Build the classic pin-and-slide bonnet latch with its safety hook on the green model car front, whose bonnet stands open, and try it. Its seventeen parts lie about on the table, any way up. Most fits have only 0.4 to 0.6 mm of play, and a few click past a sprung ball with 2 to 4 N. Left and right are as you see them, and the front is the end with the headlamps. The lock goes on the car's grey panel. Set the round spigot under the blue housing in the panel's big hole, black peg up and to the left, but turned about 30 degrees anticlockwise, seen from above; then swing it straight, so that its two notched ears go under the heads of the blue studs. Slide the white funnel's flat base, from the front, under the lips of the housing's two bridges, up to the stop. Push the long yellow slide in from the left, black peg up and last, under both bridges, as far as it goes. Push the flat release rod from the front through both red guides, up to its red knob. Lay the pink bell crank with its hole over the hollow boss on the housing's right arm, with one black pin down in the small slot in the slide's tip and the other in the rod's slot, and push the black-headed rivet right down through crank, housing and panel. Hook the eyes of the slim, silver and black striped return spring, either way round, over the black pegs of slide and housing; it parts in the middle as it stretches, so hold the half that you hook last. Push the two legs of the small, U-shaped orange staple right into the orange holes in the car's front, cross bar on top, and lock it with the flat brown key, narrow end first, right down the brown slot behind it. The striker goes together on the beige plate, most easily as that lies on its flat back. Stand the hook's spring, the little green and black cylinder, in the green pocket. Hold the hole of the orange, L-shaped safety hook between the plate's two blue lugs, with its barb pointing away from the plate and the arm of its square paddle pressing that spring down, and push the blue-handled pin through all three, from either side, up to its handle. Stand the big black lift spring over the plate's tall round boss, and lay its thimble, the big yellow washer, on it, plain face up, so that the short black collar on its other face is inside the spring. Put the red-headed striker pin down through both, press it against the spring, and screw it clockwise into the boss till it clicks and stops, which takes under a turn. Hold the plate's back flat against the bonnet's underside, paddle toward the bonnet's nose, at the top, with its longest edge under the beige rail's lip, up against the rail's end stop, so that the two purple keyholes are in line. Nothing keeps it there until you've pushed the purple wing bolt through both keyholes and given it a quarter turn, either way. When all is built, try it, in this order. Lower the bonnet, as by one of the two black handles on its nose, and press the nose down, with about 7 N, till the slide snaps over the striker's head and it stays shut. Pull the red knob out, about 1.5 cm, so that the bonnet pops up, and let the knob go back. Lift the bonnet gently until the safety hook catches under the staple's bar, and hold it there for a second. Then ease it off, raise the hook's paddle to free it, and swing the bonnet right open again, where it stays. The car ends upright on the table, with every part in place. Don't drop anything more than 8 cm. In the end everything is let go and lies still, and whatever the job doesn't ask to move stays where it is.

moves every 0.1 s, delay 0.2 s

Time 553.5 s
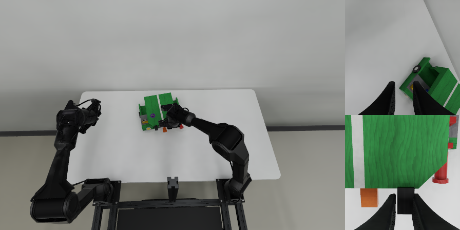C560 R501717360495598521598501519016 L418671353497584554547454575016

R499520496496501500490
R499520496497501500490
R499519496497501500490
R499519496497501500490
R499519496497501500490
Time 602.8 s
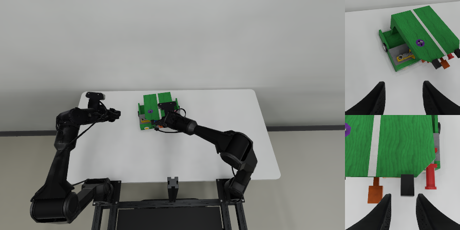C560 R497701359493588548599500514025 L439667353534576555594477473037

R478518489525500506500
R481525496520500506500
R484528503515500504500
R490517505508500502500
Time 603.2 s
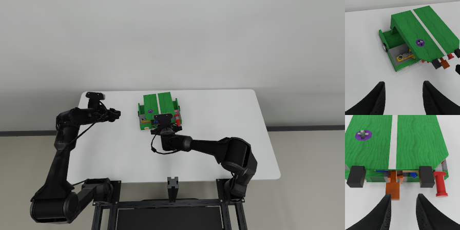C560 R491704355490571569599500514025 L439667353534576555594477473037

R495506504504500501500
R498500502
hold
hold
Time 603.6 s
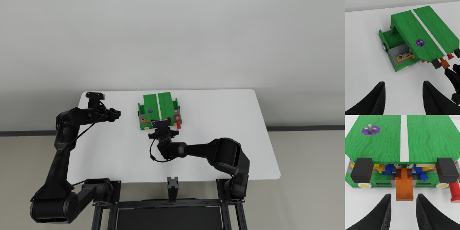C560 R487709355488565575599502515025 L439667353534576555594477473037

hold
hold
R499503505
R499506508
